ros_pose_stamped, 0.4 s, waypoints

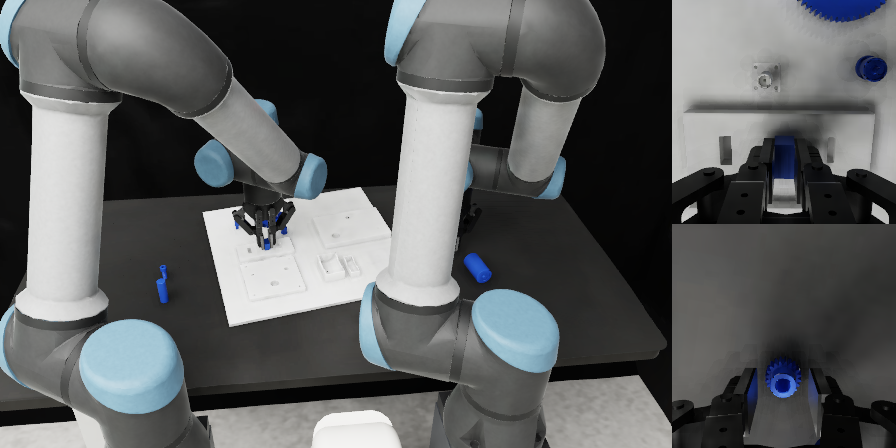R 440 -296 33, 0 0 -100, 17 -99 0, 30. L 497 76 36, -1 0 -100, 16 -99 0, 11. Camera -576 66 824, 81 -10 -58, -13 -99 0
right_pose: {position: {x: 0.4400, y: -0.2956, z: 0.0330}, orientation: {x: 0.996, y: 0.086, z: -0.001, w: 0.001}}
right_gripper: {position: 0.0301}
left_pose: {position: {x: 0.4971, y: 0.0764, z: 0.0363}, orientation: {x: -0.997, y: -0.083, z: 0.003, w: 0.001}}
left_gripper: {position: 0.0113}

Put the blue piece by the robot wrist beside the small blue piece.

right_pose: {position: {x: 0.4399, y: -0.2953, z: 0.0525}, orientation: {x: 0.996, y: 0.086, z: -0.001, w: 0.001}}
right_gripper: {position: 0.0302}
left_pose: {position: {x: 0.4986, y: 0.0755, z: 0.0532}, orientation: {x: -0.997, y: -0.083, z: 0.002, w: -0.003}}
left_gripper: {position: 0.0003}
